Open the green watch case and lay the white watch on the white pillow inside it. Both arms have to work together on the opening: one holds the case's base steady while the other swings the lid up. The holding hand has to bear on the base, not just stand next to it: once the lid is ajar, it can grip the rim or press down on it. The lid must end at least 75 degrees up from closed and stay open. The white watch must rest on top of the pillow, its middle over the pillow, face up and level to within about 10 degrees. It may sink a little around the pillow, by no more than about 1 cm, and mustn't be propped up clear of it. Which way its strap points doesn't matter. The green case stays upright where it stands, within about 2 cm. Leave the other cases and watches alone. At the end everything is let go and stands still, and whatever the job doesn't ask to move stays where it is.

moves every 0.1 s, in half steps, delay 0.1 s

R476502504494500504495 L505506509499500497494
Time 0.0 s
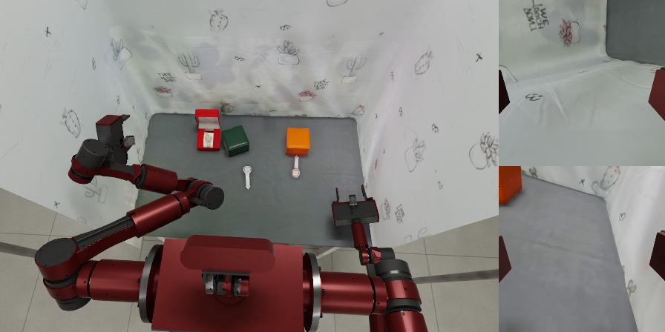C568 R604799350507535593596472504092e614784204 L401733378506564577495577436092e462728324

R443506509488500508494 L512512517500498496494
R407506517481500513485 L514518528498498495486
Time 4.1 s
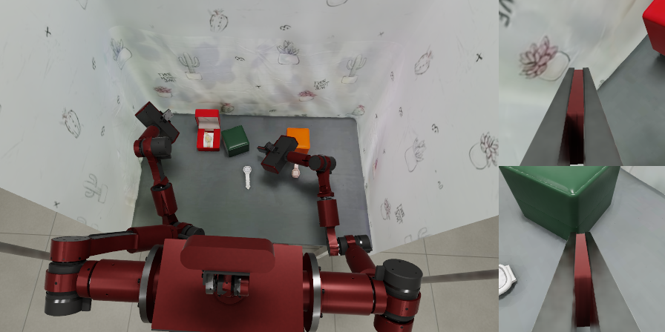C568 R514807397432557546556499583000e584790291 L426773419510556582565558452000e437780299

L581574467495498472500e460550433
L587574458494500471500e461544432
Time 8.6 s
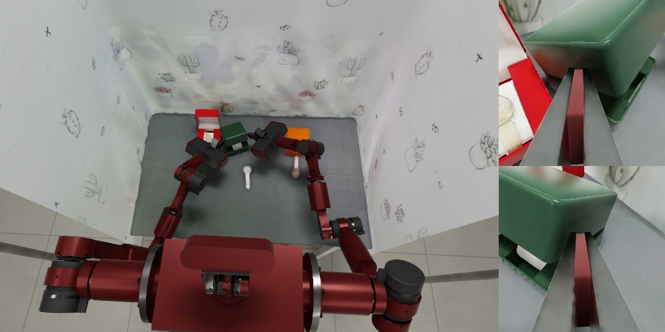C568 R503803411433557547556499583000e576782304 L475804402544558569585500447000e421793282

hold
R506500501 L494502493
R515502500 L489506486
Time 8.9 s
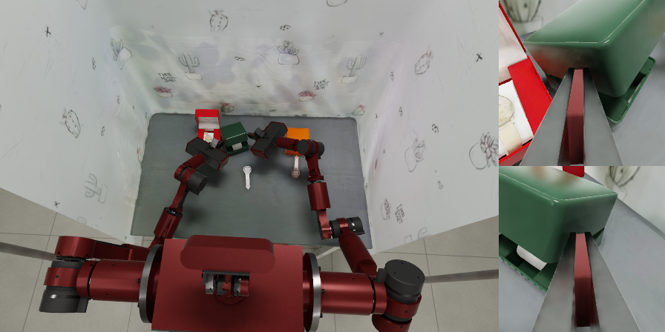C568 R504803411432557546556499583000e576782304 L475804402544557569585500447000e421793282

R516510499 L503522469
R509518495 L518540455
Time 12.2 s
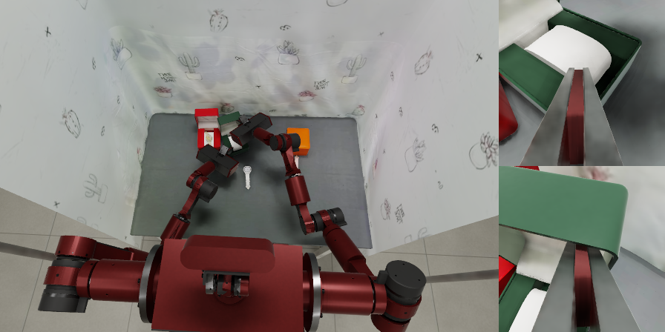C568 R490797426450558565579499561000e559773308 L484815399545556570584501446000e425793276

hold
R514502480 L503476493
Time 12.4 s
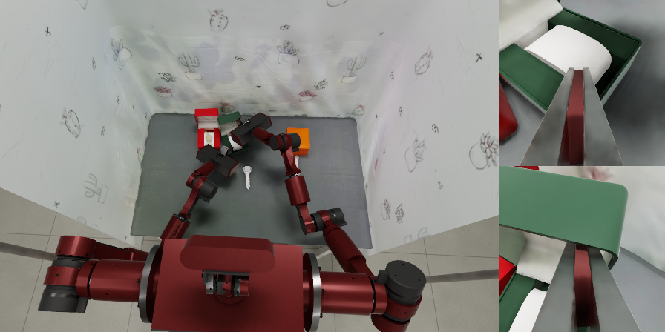C568 R490796425450557565579499561000e559774308 L484815399544557569584500446000e426793276

R528506458 L507452485
R539514430496508498514 L487454470503498499514
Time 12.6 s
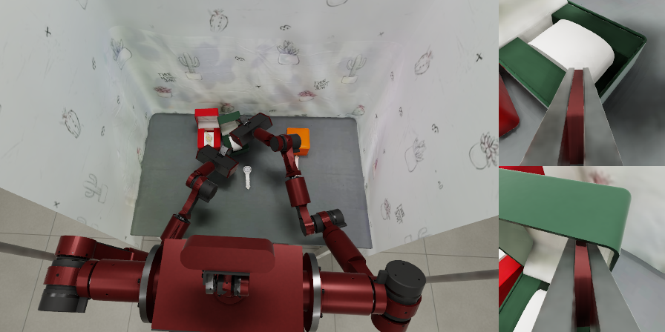C568 R491796422450557565579499562000e560777304 L484811398544557569584500446000e426793275

R544520408495514498508 L470460455506496496510
R526534393488528497514 L448464450509494495519
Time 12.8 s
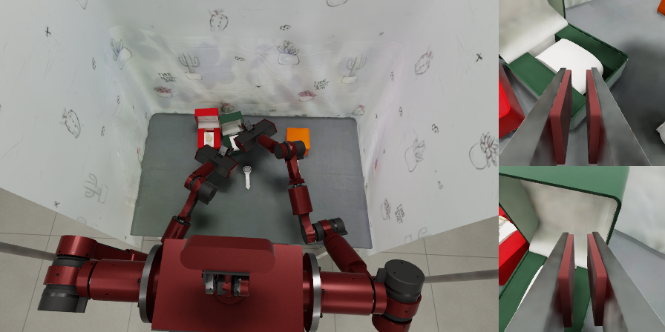C568 R498799410457560567584500554013e559783293 L480805392544554572585500448017e426794269

R513544389483544494514 L435458455511492494516
R503544387482546492521 L428460454514492493523
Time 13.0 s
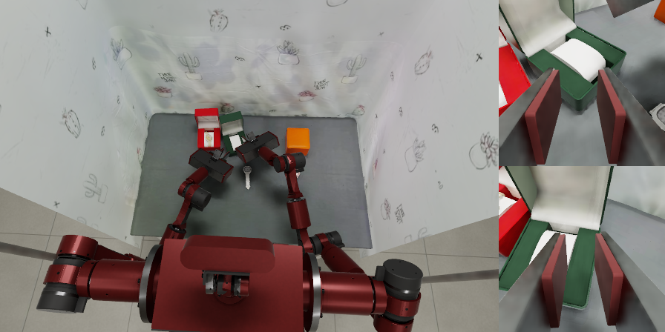C568 R499804399470565570592501538028e551786281 L473800387543549576587500451034e423796262

R506546391479546493517 L429460453514492493518
R507544398481542494518 L430460455511492494522
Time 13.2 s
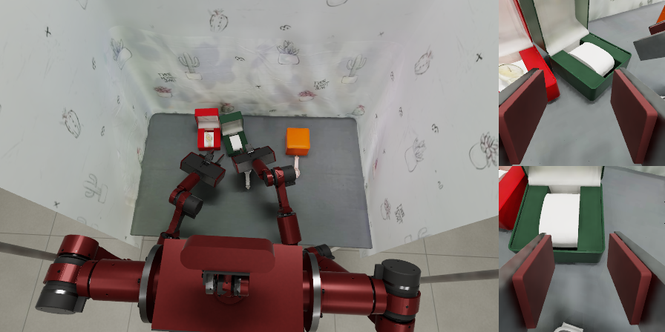C568 R500808390481570569597501526039e545785273 L467797384542545579588500453046e420796257

R504540403484540493514 L432460456512492492517
R503528431489528495509 L449472466509494495512
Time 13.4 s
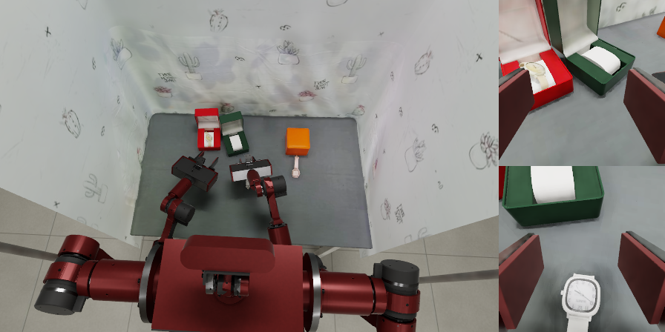C568 R500813378494575566600500509054e537783262 L459791379541539582590500456066e416797249

R500518456493516497506 L466484478505496498507
R500510480496508498500 L483490490
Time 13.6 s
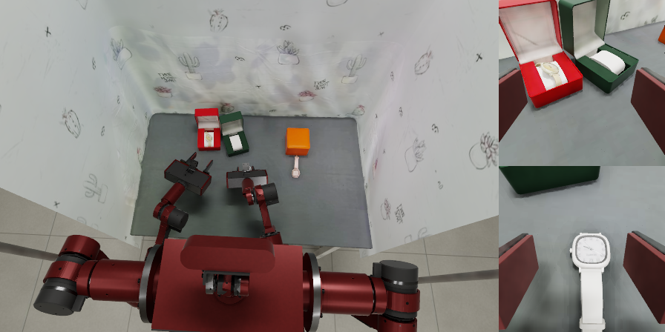C568 R501814375498576565600499504058e535782259 L456790377540538583590500457070e415797246

R498502495 L495498496
R500500500
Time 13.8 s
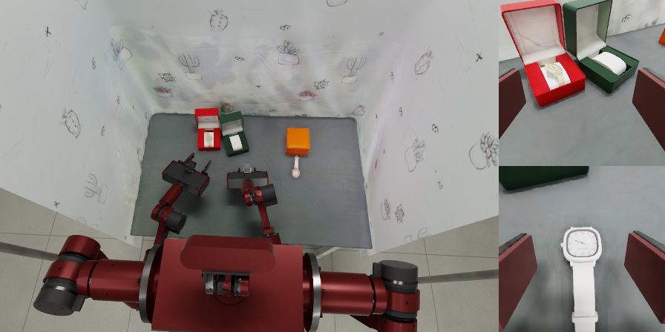C568 R501814375499576565600499503058e534782259 L456790377540538584590500457070e414797245

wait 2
R503518517500496500500
R507536534500492500500
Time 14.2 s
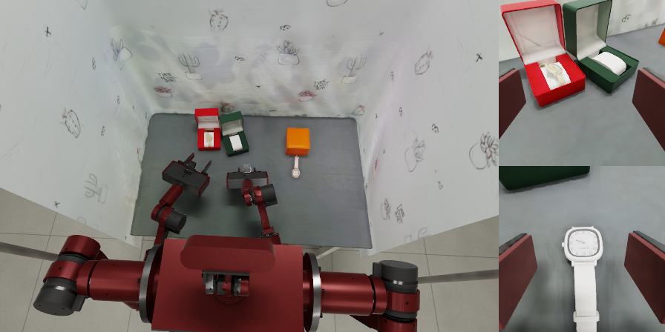C568 R500816375497577564600500505058e535782260 L456790377540538584590500457070e414797245

R505538528500496500490
R501534516500500500490
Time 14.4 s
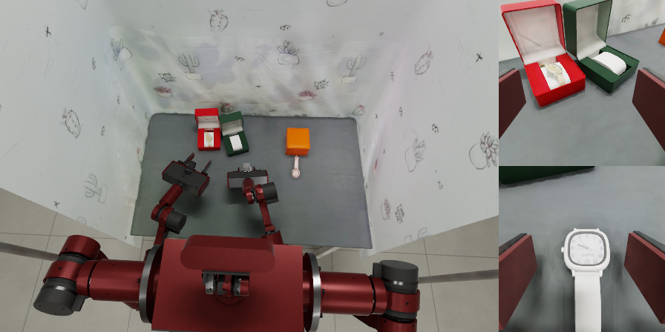C568 R501820379496577564600499507052e537783262 L456790377540538584590500457070e414797245

R500520504500500500482
R500508500500500500485
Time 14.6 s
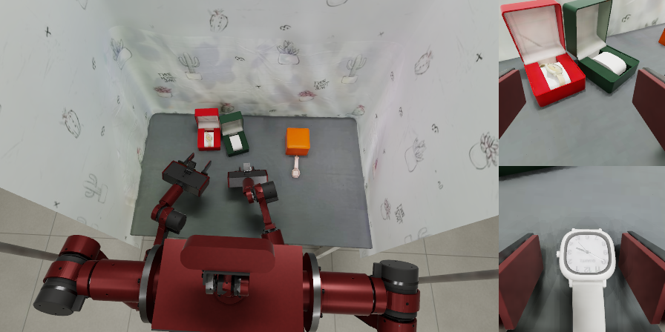C568 R501823379496577564600499507040e537783263 L456790377540538584590500457070e414797245

R500504500500500500486
R500502500500500500490
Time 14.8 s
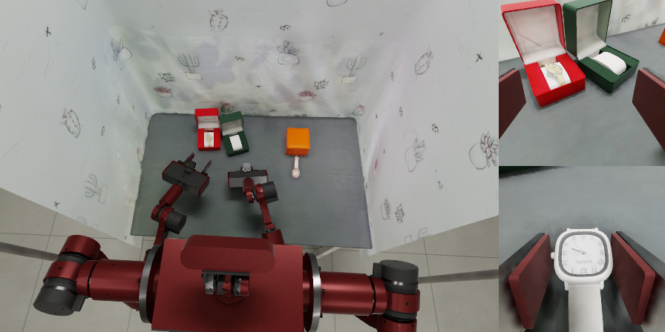C568 R501823379496577564600499507033e538783263 L456790377540538584590500457070e414797245

R500500500500500500493
R500498500500500500493
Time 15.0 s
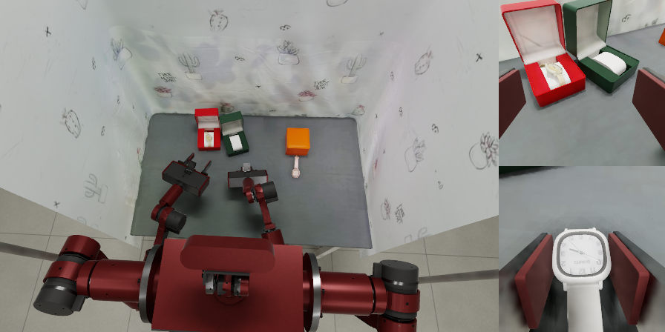C568 R501823379496577564600499507033e538783263 L456790377540538584590500457070e414797245

R502486501500500500494
R501472503500500500504
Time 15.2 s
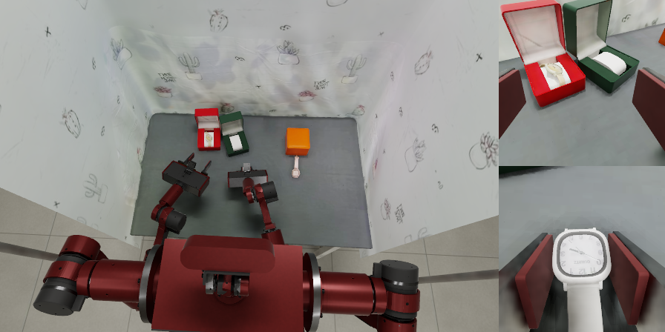C568 R501822379496577564600499507033e537783263 L456790377540538584590500457070e414797245

R502456501
R502446501
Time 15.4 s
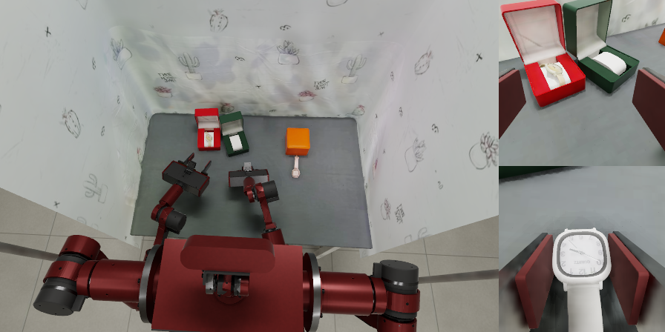C568 R502818379497577564600499507033e537782263 L456790377540538584590500457070e414797245

R500452500
R499462502
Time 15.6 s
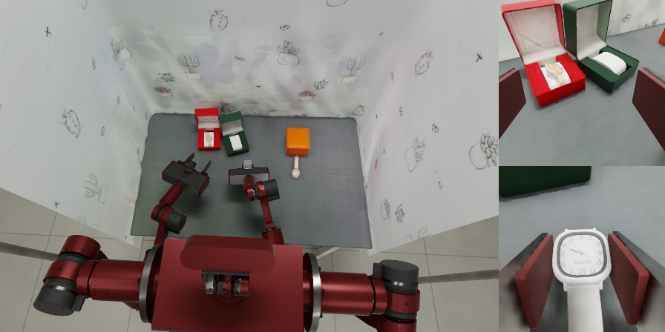C568 R502813379497577564600499507033e535781264 L456790377540538584590500457070e414797245

R497480501
R498494499
